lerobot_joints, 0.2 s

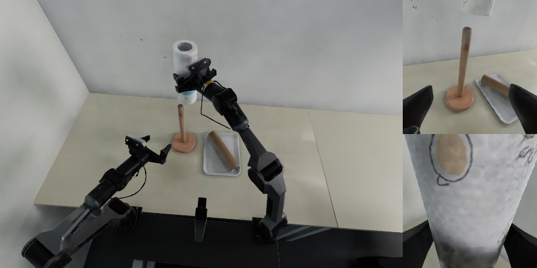R joints 44 111 -130 1 35 0, 437 78 492, 74 64 -20, 65 -76 0, 80. L joints -27 40 -26 1 9 -10, 240 175 295, 85 -42 -31, -40 -91 14, 99. Camera -178 -15 1030, 54 2 -84, 8 -100 2
{"right_j1.pos": 44.0, "right_j2.pos": 110.7, "right_j3.pos": -129.7, "right_j4.pos": 0.9, "right_j5.pos": 34.7, "right_j6.pos": -0.2, "right_grip.pos": 80, "left_j1.pos": -27.3, "left_j2.pos": 40.1, "left_j3.pos": -25.7, "left_j4.pos": 1.1, "left_j5.pos": 8.6, "left_j6.pos": -9.6, "left_grip.pos": 99}

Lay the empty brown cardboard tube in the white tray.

{"right_j1.pos": 47.0, "right_j2.pos": 113.8, "right_j3.pos": -134.7, "right_j4.pos": 0.8, "right_j5.pos": 37.7, "right_j6.pos": 0.2, "right_grip.pos": 39, "left_j1.pos": -25.1, "left_j2.pos": 31.3, "left_j3.pos": -18.4, "left_j4.pos": 5.6, "left_j5.pos": 4.2, "left_j6.pos": -6.7, "left_grip.pos": 100}
